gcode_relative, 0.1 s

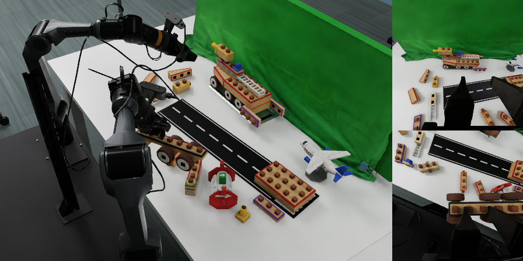R 188 -39 200, 35 13 -93, 45 -89 5, 45. L 414 139 291, 80 -3 -60, -2 -100 3, 58. Camera -192 -832 994, 41 62 -67, 84 -55 0

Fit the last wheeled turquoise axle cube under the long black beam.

T1 G91 G1 X-0.6 Y10.0 Z-10.0 A0.2 B0.4 C-3.1 S0.0
T2 G91 G1 X0.0 Y0.0 Z0.0 A0.0 B0.0 C0.0 S57.2
